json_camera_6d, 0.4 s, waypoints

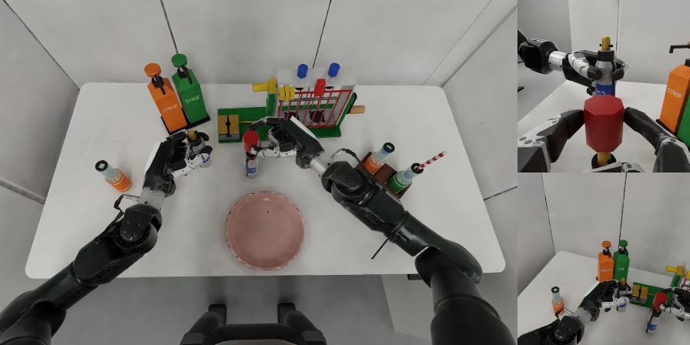R -15 -73 619, -98 19 -1, -18 -91 38, 34, tips 5 121 184, 7 177 178, 0 118 110, -25 125 117, -49 124 113. L -114 -63 606, 94 -32 14, -35 -86 38, 15, tips 3 134 186, 4 165 183, 10 119 114, 34 124 118, 58 125 113. Camera 717, 3 -40 -92
{"right": {"position": [-0.015, -0.073, 0.619], "rotation": [-0.064, -0.371, -0.926, -0.180, -0.909, 0.376], "gripper": 0.034, "thumb": [0.005, 0.121, 0.184], "index": [0.007, 0.177, 0.178], "middle": [0.000, 0.118, 0.110], "ring": [-0.025, 0.125, 0.117], "little": [-0.049, 0.124, 0.113]}, "left": {"position": [-0.114, -0.063, 0.606], "rotation": [0.002, 0.401, 0.916, -0.349, -0.858, 0.376], "gripper": 0.015, "thumb": [0.003, 0.134, 0.186], "index": [0.004, 0.165, 0.183], "middle": [0.010, 0.119, 0.114], "ring": [0.034, 0.124, 0.118], "little": [0.058, 0.125, 0.113]}}

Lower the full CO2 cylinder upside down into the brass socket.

{"right": {"position": [-0.016, -0.067, 0.626], "rotation": [-0.064, -0.372, -0.926, -0.188, -0.907, 0.377], "gripper": 0.000, "thumb": [0.005, 0.121, 0.184], "index": [0.007, 0.177, 0.178], "middle": [0.000, 0.118, 0.110], "ring": [-0.025, 0.125, 0.117], "little": [-0.049, 0.124, 0.113]}, "left": {"position": [-0.112, -0.063, 0.604], "rotation": [0.006, 0.399, 0.917, -0.352, -0.857, 0.375], "gripper": 0.000, "thumb": [0.003, 0.134, 0.186], "index": [0.004, 0.166, 0.183], "middle": [0.010, 0.119, 0.114], "ring": [0.034, 0.124, 0.118], "little": [0.058, 0.125, 0.113]}}
